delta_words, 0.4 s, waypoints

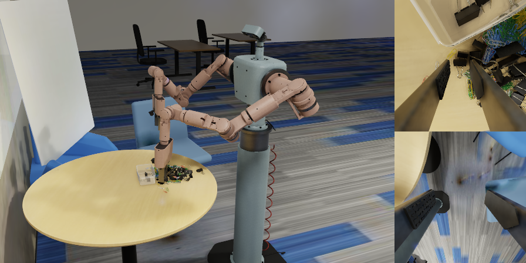R -237 746 2148, -4 100 0, -32 -1 95, 82. L -167 825 1608, -7 100 3, 24 -1 97, 32. Camera 856, 0 34 94, 100 0 0

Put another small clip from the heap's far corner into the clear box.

R right 0 L down 11 tipaway 0 close 1
